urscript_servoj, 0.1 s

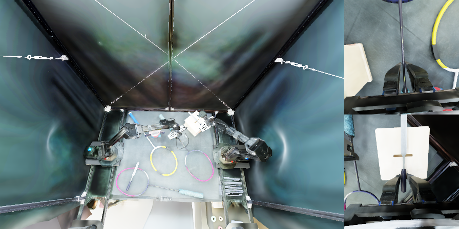R joints -52 -20 47 2 41 -2, 226 -279 123, 27 25 -93, 65 -76 -1, 17. L joints 20 44 -28 -17 67 77, 141 -80 44, -22 -20 -95, -61 79 -2, 6. Camera -234 -14 1242, 45 -1 -89, 2 -100 2
servoj([-0.9027, -0.3533, 0.8219, 0.0345, 0.7093, -0.0423]) # right
rq_move(180) # right
servoj([0.3476, 0.7709, -0.4953, -0.2953, 1.1770, 1.3408]) # left
rq_move(228) # left

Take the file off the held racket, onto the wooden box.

servoj([-0.9023, -0.3472, 0.8255, 0.0226, 0.7040, -0.0291]) # right
rq_move(112) # right
servoj([0.2829, 0.6887, -0.5895, -0.2733, 1.3191, 1.2365]) # left
rq_move(255) # left
